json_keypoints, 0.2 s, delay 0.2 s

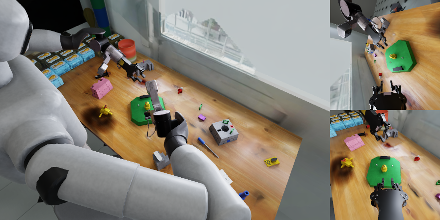R 383 -51 82, 39 66 -65, 86 -50 0, 26. L 472 125 128, 27 -77 -58, -43 45 -79, 29. Camera 49 -447 735, 45 43 -78, 69 -73 0
{"right": {"points": [336.5, -129.8, 159.5, 363.2, -39.2, 82.0, 402.6, -62.3, 82.2]}, "left": {"points": [438.8, 216.8, 197.9, 461.1, 135.7, 109.0, 481.9, 114.0, 147.3]}}

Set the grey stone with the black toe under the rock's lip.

{"right": {"points": [336.6, -130.2, 159.5, 362.7, -39.3, 82.0, 402.9, -62.7, 82.1]}, "left": {"points": [439.5, 242.5, 186.8, 471.3, 155.5, 106.7, 501.0, 145.5, 144.2]}}
